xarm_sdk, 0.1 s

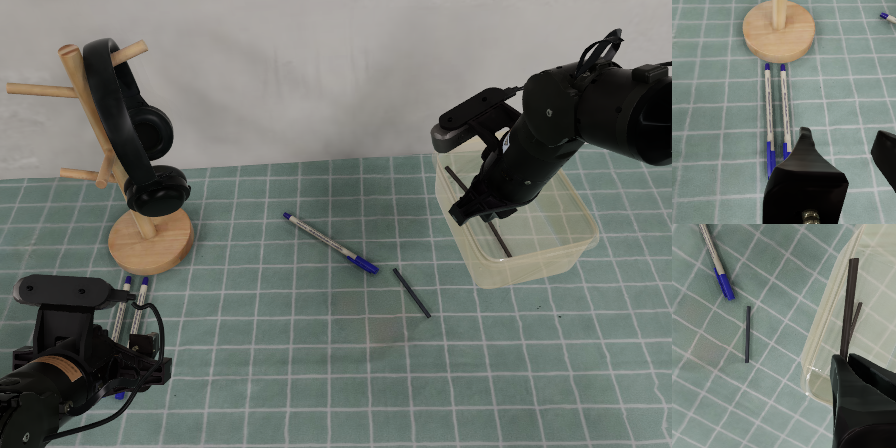R 431 -124 130, 25 11 -96, 55 -83 5, 4. L 290 277 99, 65 -5 -76, -10 -99 -2, 50. Camera 35 38 641, 60 2 -80, -1 -100 -4
right.set_servo_cartesian([431.2, -123.6, 129.5, 177.1, -15.3, 34.1])
right.set_gripper_position(35)
left.set_servo_cartesian([290.0, 277.3, 99.0, -178.3, -40.7, -7.1])
left.set_gripper_position(423)

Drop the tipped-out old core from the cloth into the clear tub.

right.set_servo_cartesian([462.5, -142.9, 140.1, 177.0, -19.0, 28.4])
right.set_gripper_position(0)
left.set_servo_cartesian([290.1, 277.3, 99.0, -178.3, -40.6, -7.1])
left.set_gripper_position(426)
